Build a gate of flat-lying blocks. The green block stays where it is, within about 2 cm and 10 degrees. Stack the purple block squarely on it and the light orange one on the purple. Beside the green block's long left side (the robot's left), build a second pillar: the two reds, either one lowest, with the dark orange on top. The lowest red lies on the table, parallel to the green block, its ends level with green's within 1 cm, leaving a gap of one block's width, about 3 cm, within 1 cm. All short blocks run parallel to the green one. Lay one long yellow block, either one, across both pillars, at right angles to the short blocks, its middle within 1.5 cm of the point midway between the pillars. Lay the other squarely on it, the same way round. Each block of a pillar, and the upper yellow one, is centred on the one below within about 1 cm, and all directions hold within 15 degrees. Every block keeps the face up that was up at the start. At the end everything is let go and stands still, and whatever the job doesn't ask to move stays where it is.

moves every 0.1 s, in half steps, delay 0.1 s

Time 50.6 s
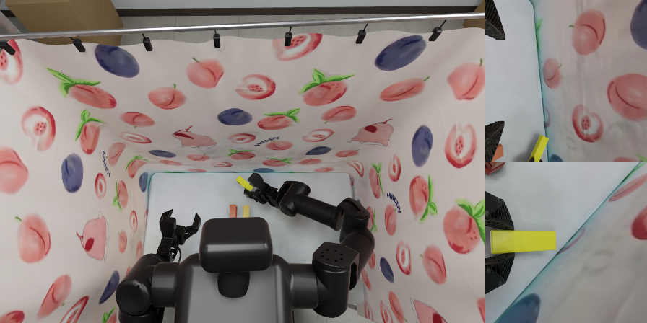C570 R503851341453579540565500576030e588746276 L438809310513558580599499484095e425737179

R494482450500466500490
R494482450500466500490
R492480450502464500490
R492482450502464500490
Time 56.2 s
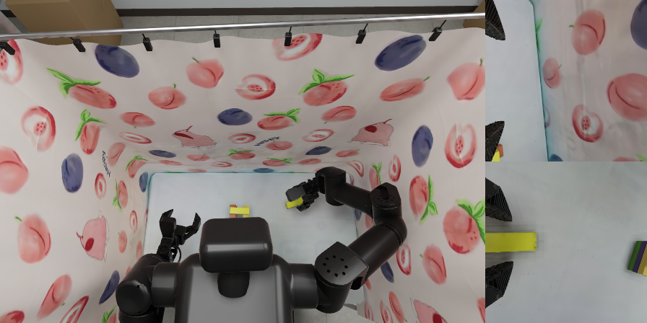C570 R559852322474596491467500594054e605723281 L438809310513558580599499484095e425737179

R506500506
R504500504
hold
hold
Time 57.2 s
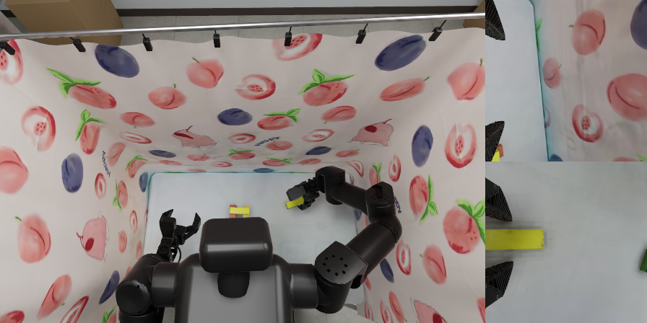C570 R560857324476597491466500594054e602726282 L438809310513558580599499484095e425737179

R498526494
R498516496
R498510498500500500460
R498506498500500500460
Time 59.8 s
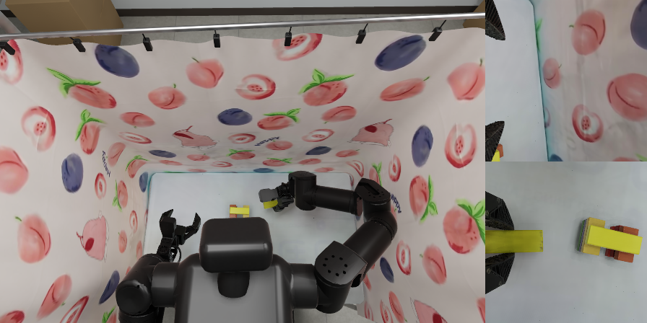C570 R530846319475597496483500599030e598726286 L438809310513558580599499484095e425737179

R429488485498508502490
R425486485498508504490
R427486485500510502490
R429486483500510502490
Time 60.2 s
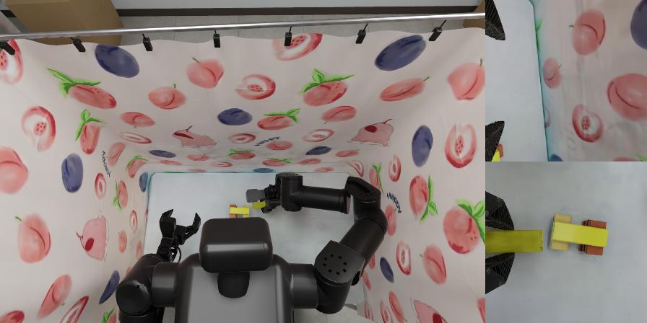C570 R517843317475597498491500600030e592730288 L438809310513558580599499484095e425737179

R427486483500508502490
R429488485500508502490
R425488483498508502490
R453494486
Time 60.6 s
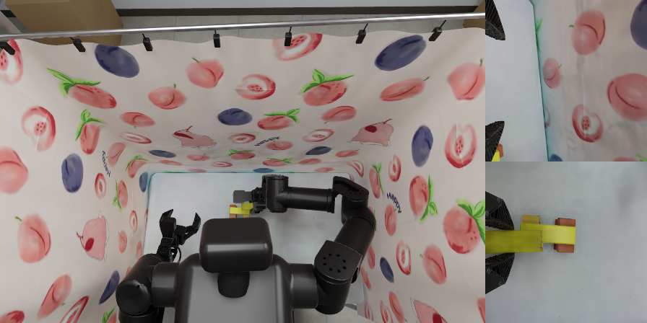C570 R504840315475597500498499600030e585735290 L438809310513558580599499484095e425737179

R458498490500504502490
R462504492500508500490
R453502486498506502490
R473502489
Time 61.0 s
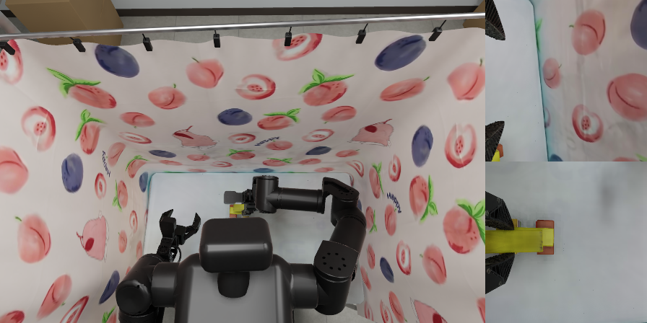C570 R496839314475597501502499600030e578739291 L438809310513558580599499484095e425737179

R486512493
R494520496
R494522496500502500490
R494520496
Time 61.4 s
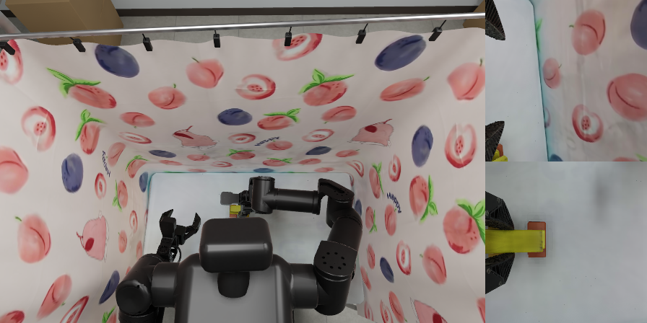C570 R493841313474597501503500600030e575741290 L438809310513558580599499484095e425737179

R494518494
R494516494
R494516496500502500490
R496512496498502500520
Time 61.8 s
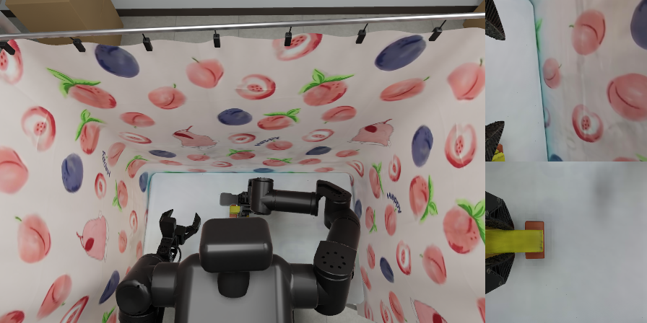C570 R492844313475597502504499600030e574742290 L438809310513558580599499484095e425737179

R498508496498500502520
R498504498500500502517
R502504498500500500507
R500504496
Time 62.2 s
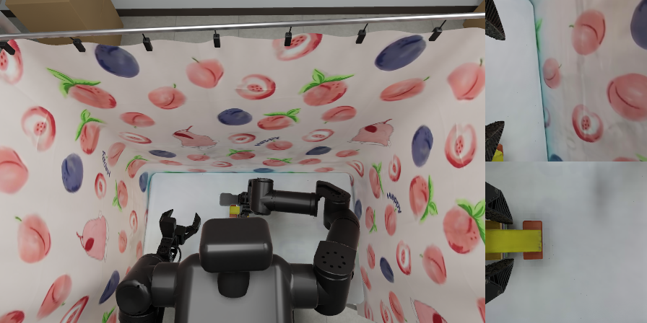C570 R492845313474596501504500600047e574743289 L438809310513558580599499484095e425737179

R500502498
R500502498
hold
R500480498
R500458498
R522448505502500500521
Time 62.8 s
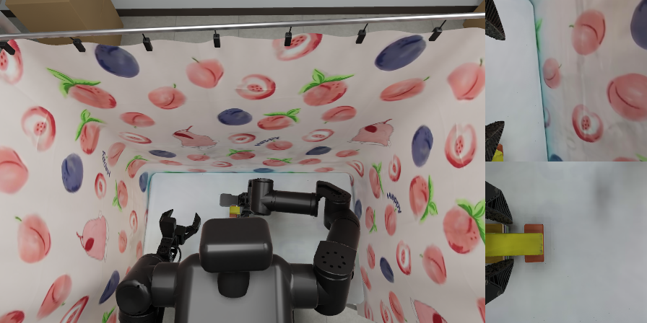C570 R492844311474597500504501600048e575742289 L438809310513558580599499484095e425737179

R548452508502502500521
R564456507502502500516
R564456507502500500506
R564456505
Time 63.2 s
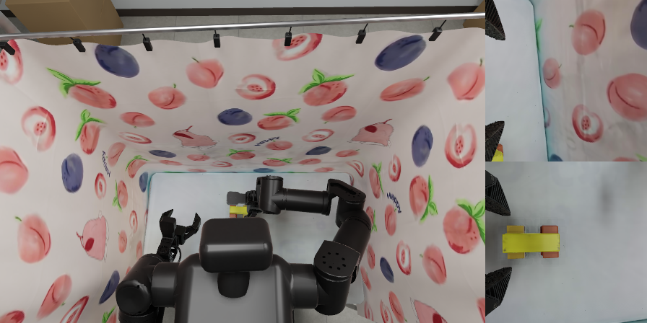C570 R501834312474596501504500600068e584737289 L438809310513558580599499484095e425737179

R564456505
R540474504
R514490503
hold
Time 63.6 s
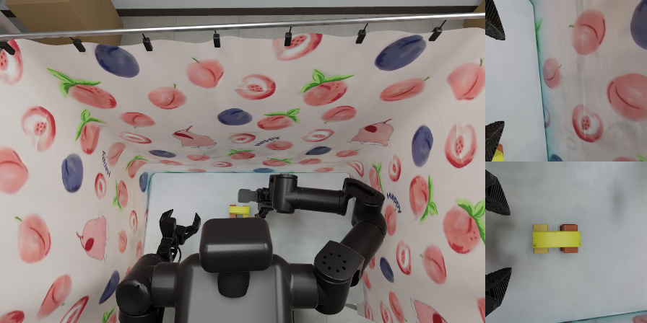C570 R511828312474597502504499600068e593731287 L438809310513558580599499484095e425737179

hold
hold
hold
hold
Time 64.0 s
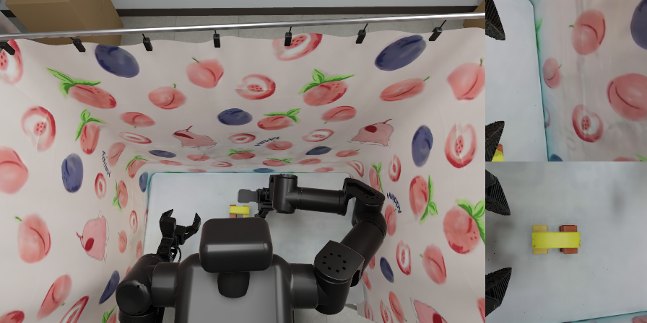C570 R511828312474597502504499600068e593731287 L438809310513558580599499484095e425737179

hold
hold
hold
hold
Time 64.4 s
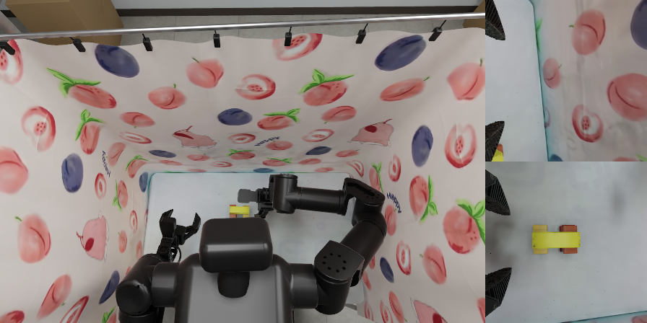C570 R511828312474597502504499600068e593731287 L438809310513558580599499484095e425737179

hold
hold
hold
hold
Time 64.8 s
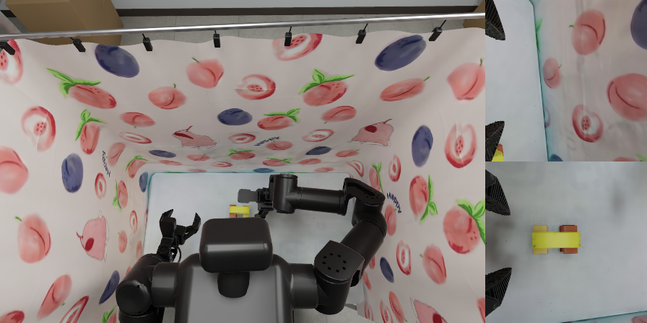C570 R511828312474597502504499600068e593731287 L438809310513558580599499484095e425737179

done
